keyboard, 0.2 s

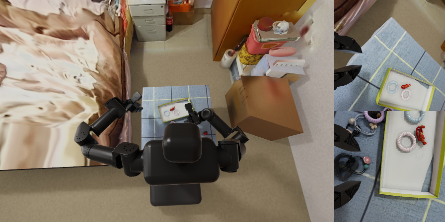R 185 1387 376, -6 98 16, 92 -1 38, 64. L -222 1286 465, 34 90 28, 63 0 -78, 27. Camera 1440, -1 95 32, 100 1 0

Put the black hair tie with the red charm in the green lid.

R> d1 f18 w1 q2
